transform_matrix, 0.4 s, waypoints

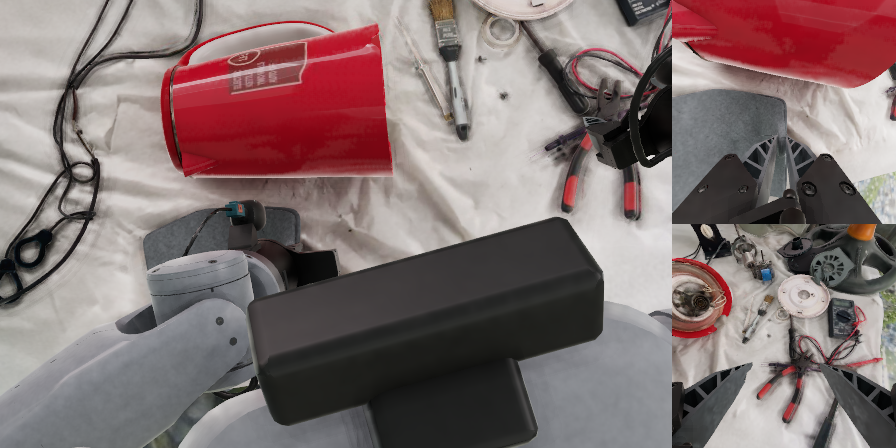R 253 -318 158, 54 10 -84, 24 -97 3, 78. L 201 44 79, 28 -27 -92, -15 -96 24, 9. Camera 48 36 985, 19 -5 -98, -27 -96 0
right matrix: 0.806 0.241 0.540 0.253 0.220 -0.970 0.104 -0.318 0.549 0.035 -0.835 0.158; gripper: 0.078
left matrix: 0.948 -0.146 0.282 0.201 -0.068 -0.961 -0.268 0.044 0.310 0.235 -0.921 0.079; gripper: 0.009

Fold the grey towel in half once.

left matrix: 0.943 -0.121 0.309 0.200 -0.032 -0.960 -0.280 0.060 0.330 0.254 -0.909 0.089; gripper: 0.000
